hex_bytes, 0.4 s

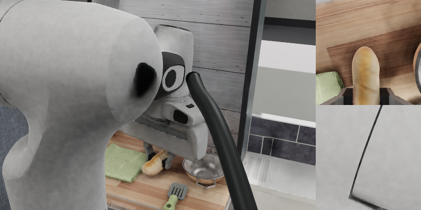R 2 437 623, -10 99 -13, 80 0 -60, 27. Camera 463, 0 44 90, 100 0 0

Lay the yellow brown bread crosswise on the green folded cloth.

7457257097787F23FCB39
